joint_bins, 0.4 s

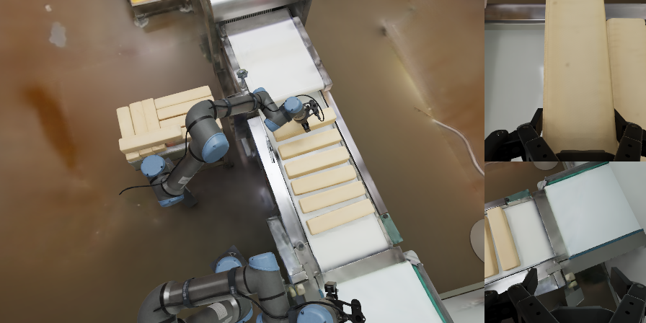R joints -113 -57 -99 -88 81 14, 235 -596 504, 34 -32 -88, -65 -76 2, 88. L joints -98 -131 -78 -36 85 9, 793 39 110, 40 -14 -91, -33 -94 0, 78. Camera 107 -262 1493, 19 24 -95, 78 -62 0

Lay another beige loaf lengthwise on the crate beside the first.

128 128 128 128 128 128 255 128 128 128 128 128 128 228
